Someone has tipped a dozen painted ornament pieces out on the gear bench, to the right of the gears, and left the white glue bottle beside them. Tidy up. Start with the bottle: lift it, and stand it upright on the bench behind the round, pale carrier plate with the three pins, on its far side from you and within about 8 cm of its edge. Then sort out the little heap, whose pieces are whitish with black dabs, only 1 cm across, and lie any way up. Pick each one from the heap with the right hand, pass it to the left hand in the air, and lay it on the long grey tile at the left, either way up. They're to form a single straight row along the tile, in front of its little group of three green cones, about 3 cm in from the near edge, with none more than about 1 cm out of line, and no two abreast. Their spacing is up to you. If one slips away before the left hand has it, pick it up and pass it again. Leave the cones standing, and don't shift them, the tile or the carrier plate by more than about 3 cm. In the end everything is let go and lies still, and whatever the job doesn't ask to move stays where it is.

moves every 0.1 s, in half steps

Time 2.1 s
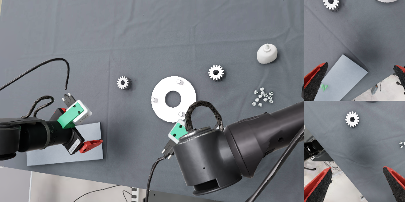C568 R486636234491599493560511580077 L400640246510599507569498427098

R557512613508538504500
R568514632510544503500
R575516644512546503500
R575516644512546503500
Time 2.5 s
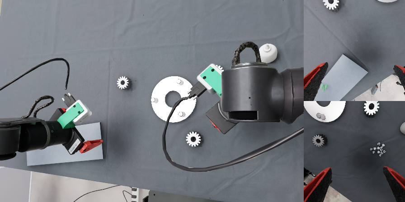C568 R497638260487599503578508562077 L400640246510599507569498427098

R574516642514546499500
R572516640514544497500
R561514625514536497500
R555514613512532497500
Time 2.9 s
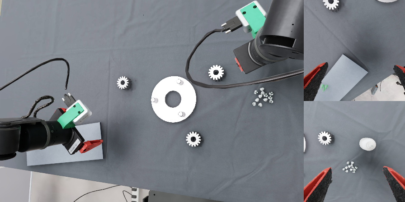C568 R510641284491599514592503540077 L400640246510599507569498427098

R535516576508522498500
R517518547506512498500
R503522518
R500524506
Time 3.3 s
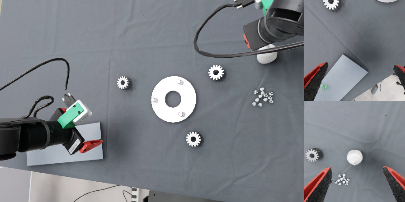C568 R515643296494598520595500531077 L400640246510599507569498427098

R498520500
R498514500
R498508500
R500504500
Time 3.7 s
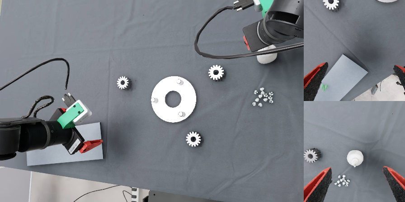C568 R515645295494598519595500531077 L400640246510599507569498427098

hold
hold
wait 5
R500506500
R500512498500502500500
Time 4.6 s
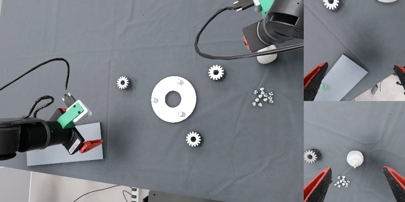C568 R515646296494598520595500531077 L400640246510599507569498427098

R502526494498504500500
R503538490498506500500
R503554488498506500500
R503564486
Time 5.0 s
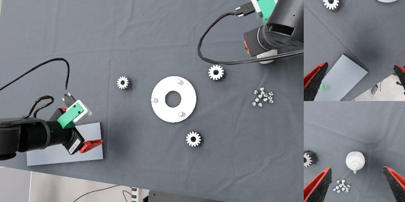C568 R515652295494598520596500528077 L400640246510599507569498427098

R503566488
R499564490498502500500
R498552494
R498542494
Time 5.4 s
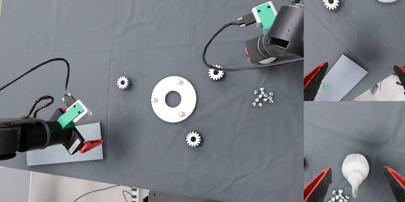C568 R516664294495598520596500526077 L400640246510599507569498427098

R498524496
R498514496
R498506500500500500460
R500502500500500500460
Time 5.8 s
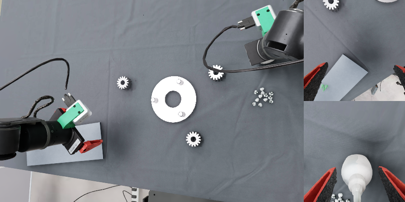C568 R516667293494598520596500526054 L400640246510599507569498427098

R500500502500500500462
R500500500500500500480
R500500500500500500480
R500498500500500500480
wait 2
R500488500
R500476500
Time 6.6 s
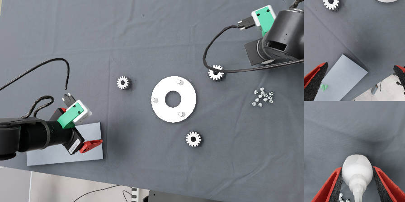C568 R515666293494598519596500527045 L400640246510599507569498427098

R498444502
R494416506
R471420514
R447436515
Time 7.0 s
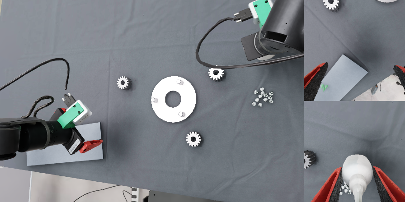C568 R513655293495598519597500525045 L400640246510599507569498427098

R401460512
R364474512
R345484513500494502490
R338488512500494500490
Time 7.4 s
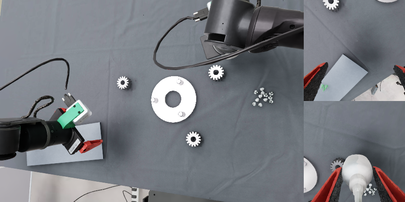C568 R490651295495598518597500524045 L400640246510599507569498427098

R338494510502494500490
R334498508502492502490
R348504505500494500490
R362508502
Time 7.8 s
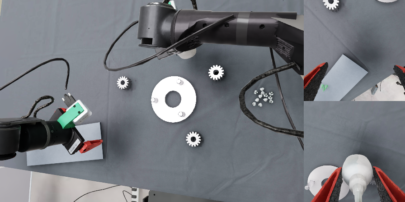C568 R463651298495598519597500524045 L400640246510599507569498427098

R400518498
R434526494
R468534496
R488538497
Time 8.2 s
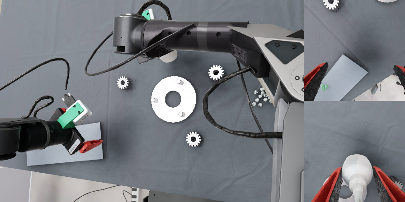C568 R452656298495598519597500526045 L400640246510599507569498427098

R496530496
R500520496
R498508498
hold
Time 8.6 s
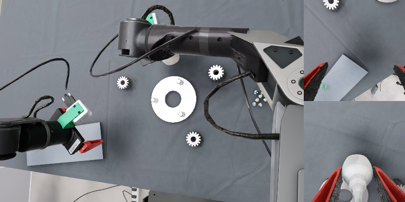C568 R452660297495598518597500526045 L400640246510599507569498427098

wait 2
R500504502
R500508502
R500520500
R500530498
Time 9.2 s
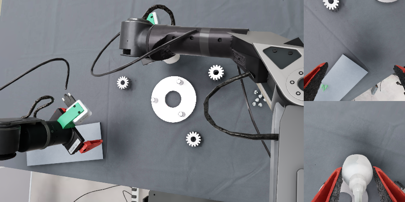C568 R452661298495598519597500526045 L400640246510599507569498427098

R500532494
R500530494
R498520496
R498512498
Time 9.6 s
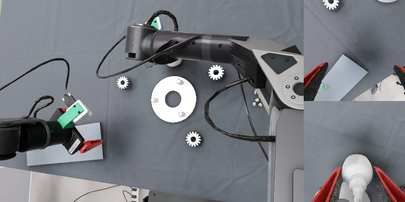C568 R452666297495598519597500526045 L400640246510599507569498427098

R498504500502500502532
R500502500502500502532
R502502498500500500524
R502500498500500500505
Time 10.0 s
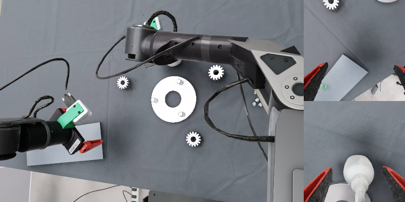C568 R452666298494598520596500526075 L400640246510599507569498427098

hold
hold
hold
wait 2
R500484500
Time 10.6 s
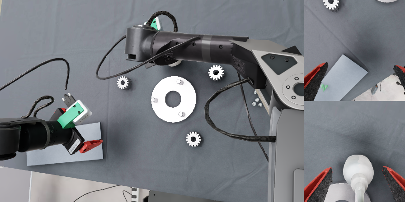C568 R452666298494598520596500526075 L400640246510599507569498427098

R500466500
R504416500
R508372504
R534386500502500498500
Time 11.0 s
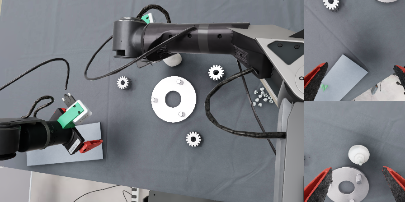C568 R452654295494598517596502526075 L400640246510599507569498427098

R560422492500504498500
R600472466494508496500
R627496450490510497500
R645510441488510497460
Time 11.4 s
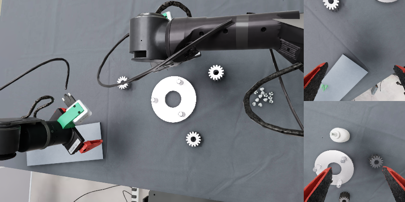C568 R469645287495599514597501524068 L400640246510599507569498427098

R651516439486512497460
R652522435486514495460
R652524435486514495476
R639524438486512497488
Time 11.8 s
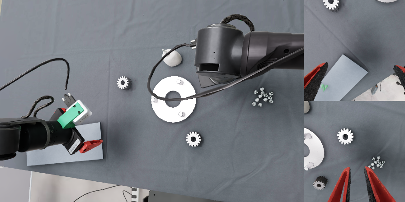C568 R495648274498600505598501518020 L400640246510599507569498427098

R627524442488512497500
R590524459492510498500
R556526473494506498500
R523528487
